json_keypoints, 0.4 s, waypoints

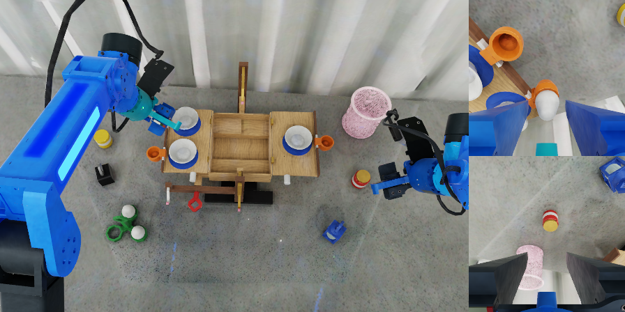R 416 -302 149, 41 11 -91, -26 97 0, 48. L 549 167 123, 30 -17 -94, 51 86 1, 42. Camera 145 4 802, 42 0 -91, 1 -100 1
{"right": {"points": [367.1, -315.8, 257.4, 425.2, -335.5, 148.7, 407.4, -269.4, 148.8]}, "left": {"points": [513.7, 187.3, 236.2, 565.0, 194.0, 123.5, 533.3, 140.2, 123.1]}}

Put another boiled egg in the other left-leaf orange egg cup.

{"right": {"points": [367.0, -315.8, 257.4, 425.2, -335.9, 148.7, 407.3, -268.9, 148.8]}, "left": {"points": [482.3, 198.2, 257.8, 527.5, 208.8, 142.9, 499.6, 153.3, 143.5]}}
